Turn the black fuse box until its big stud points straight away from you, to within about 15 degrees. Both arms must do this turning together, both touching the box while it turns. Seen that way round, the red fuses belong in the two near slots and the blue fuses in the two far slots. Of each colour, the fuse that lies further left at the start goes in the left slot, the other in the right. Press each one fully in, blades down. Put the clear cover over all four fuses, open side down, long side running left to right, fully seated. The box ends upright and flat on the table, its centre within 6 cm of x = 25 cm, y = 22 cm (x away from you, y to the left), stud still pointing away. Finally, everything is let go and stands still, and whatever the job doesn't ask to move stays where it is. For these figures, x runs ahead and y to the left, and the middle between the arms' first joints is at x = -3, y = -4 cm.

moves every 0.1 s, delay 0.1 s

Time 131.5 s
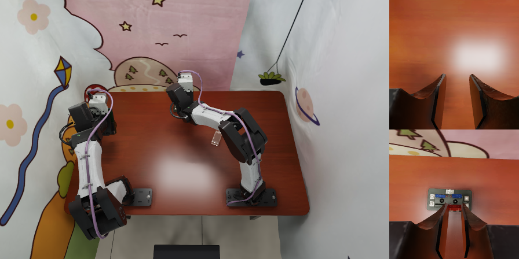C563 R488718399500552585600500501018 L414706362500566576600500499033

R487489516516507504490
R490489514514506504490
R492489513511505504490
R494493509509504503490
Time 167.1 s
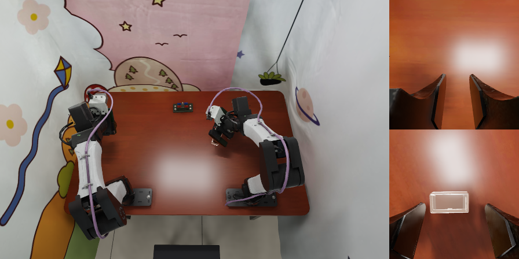C563 R525730363441575530541496591085 L414706362500566576600500499033

R497493493497499503500
R497493494497499503500
R496493496498499503500
R496492499499499503500
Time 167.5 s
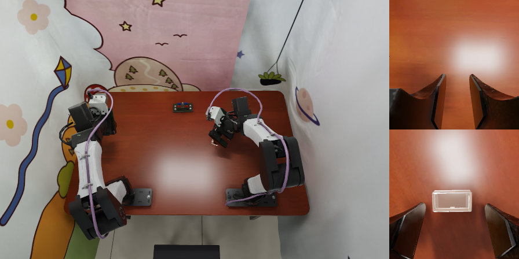C563 R525731361441576527540499592085 L414706362500566576600500499033

R497492501
R498494502
R499496501
R500498501
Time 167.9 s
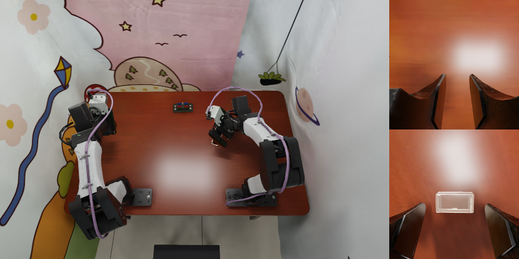C563 R524729361439575526539500592085 L414706362500566576600500499033

R500498501
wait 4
R500504503502500500500
R500507505504500500500
R500512505504500500500
R500517505504500500500
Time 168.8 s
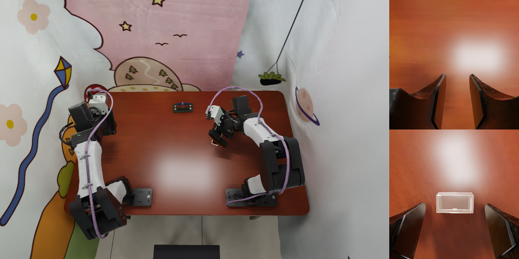C563 R524728362439574528539498592085 L414706362500566576600500499033

R501518502
R501519498500500500500
R501520497498500499500
R502522494
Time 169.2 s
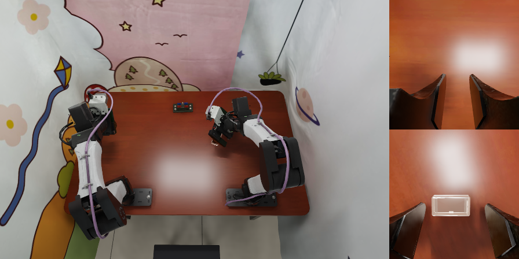C563 R524730363438573529539496592085 L414706362500566576600500499033

R502523493496500499500
R502523492496500499500
R502520494497500499500
R502518494
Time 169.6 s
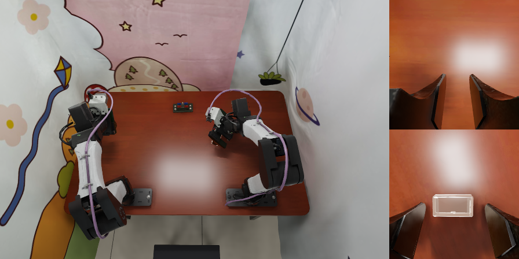C563 R524733362439574528539498592085 L414706362500566576600500499033

R501516495
R501515496
R501514496
R502514496
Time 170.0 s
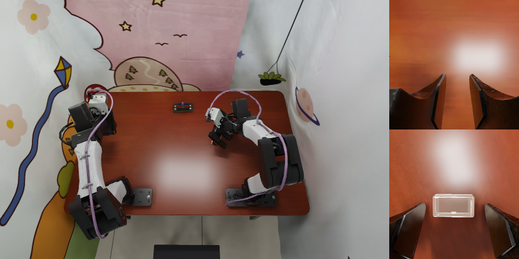C563 R524733362439574528539498592085 L414706362500566576600500499033

R502512496
R501507499
R500502501
hold
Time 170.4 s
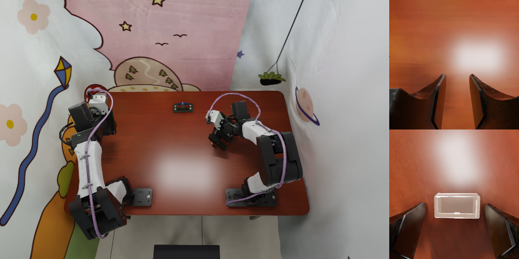C563 R524736361439574527539499592085 L414706362500566576600500499033

hold
hold
R501501499
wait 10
R501501499500500500467
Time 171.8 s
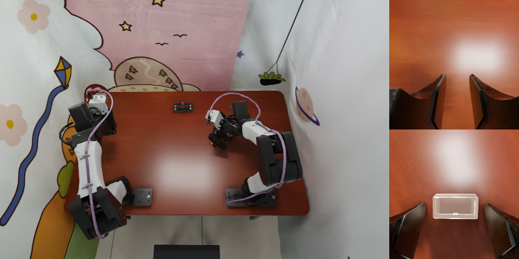C563 R524736361439574527539499592085 L414706362500566576600500499033

R501501499500500500467
R500500499500500500480
R500500500500500500491
R500500500500500500491
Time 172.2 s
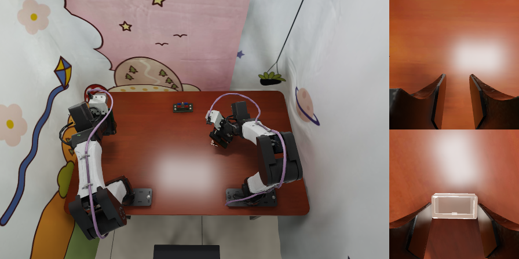C563 R524736361439575527539499592062 L414706362500566576600500499033

R500500500500500500491
R503484500500507495490
R506468499500513490490
R502454509502521488490
R495445519504525489490
R488455530504529491490
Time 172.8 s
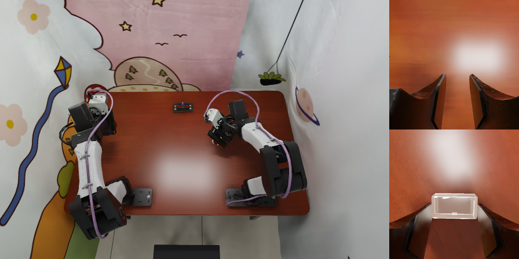C563 R524727362450579536548491587062 L414706362500566576600500499033

R485469533502532492490
R483479534500534493490
R483484537500536493490
R482483537501536494490
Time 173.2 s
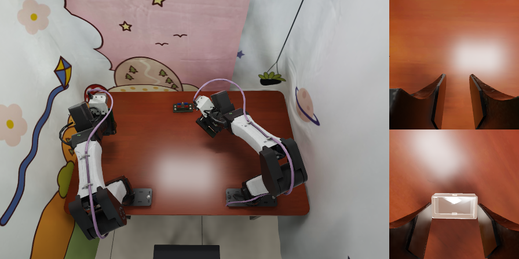C563 R517721370468583546567485573062 L414706362500566576600500499033

R481481537503534494490
R480482535503533494490
R479484533502532494490
R480487531501531494490
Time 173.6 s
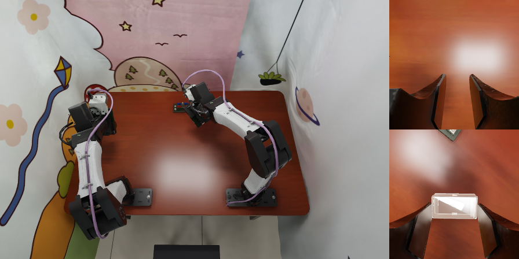C563 R508718380487584553583480552062 L414706362500566576600500499033

R480488529501531493490
R483491525500530491490
R485492521498530489490
R484493521499527491490
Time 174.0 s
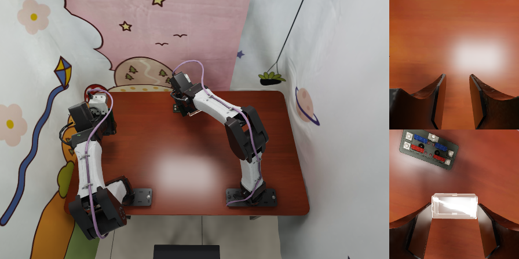C563 R498717390505585553592475531062 L414706362500566576600500499033

R483493521500524493490
R487493516501520494490
R486494518503516497490
R486496517504513499490
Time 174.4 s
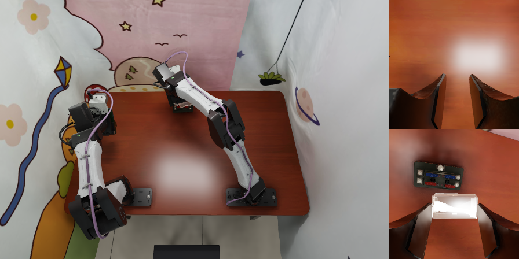C563 R489716398516584552596474513062 L414706362500566576600500499033

R486497517505511500490
R488497515505509500490
R491501511504507500490
R495504508504505500490
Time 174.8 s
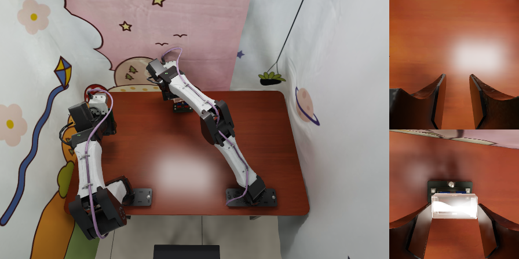C563 R483717404516582554597477505062 L414706362500566576600500499033

R497506506503504499490
R499506504503504498490
R501509502502504497490
R502508501502503497490
